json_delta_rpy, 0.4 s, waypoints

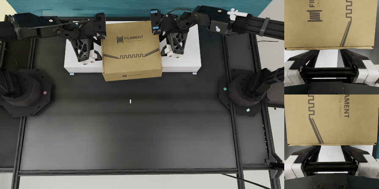R 140 -98 146, -5 44 -90, 100 8 -2, 56. L 123 132 148, 3 -45 -89, -100 -7 0, 56. Camera -232 -14 863, 25 -1 -97, -1 -100 1

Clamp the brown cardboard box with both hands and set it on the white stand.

{"right": {"position": {"x": 38.7, "y": 15.7, "z": 15.7}, "rotation": {"roll": 4.8, "pitch": -0.3, "yaw": -3.2}}, "left": {"position": {"x": 49.4, "y": -22.3, "z": 14.4}, "rotation": {"roll": -4.8, "pitch": -0.3, "yaw": -3.4}}}
